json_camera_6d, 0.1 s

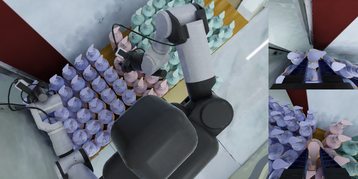R -74 -159 1044, -62 -17 76, 43 -89 15, 35. L -520 -8 1009, -58 -31 76, 59 -79 13, 33. Camera 1230, 0 -17 -99
{"right": {"position": [-0.074, -0.159, 1.044], "rotation": [-0.655, -0.416, -0.630, 0.426, -0.893, 0.147], "gripper": 0.035}, "left": {"position": [-0.520, -0.008, 1.009], "rotation": [-0.559, -0.526, -0.641, 0.593, -0.794, 0.134], "gripper": 0.033}}

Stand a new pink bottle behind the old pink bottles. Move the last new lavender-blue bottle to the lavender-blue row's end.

{"right": {"position": [-0.073, -0.152, 1.062], "rotation": [-0.652, -0.416, -0.634, 0.424, -0.893, 0.151], "gripper": 0.000}, "left": {"position": [-0.518, -0.002, 1.027], "rotation": [-0.555, -0.535, -0.637, 0.605, -0.785, 0.133], "gripper": 0.000}}
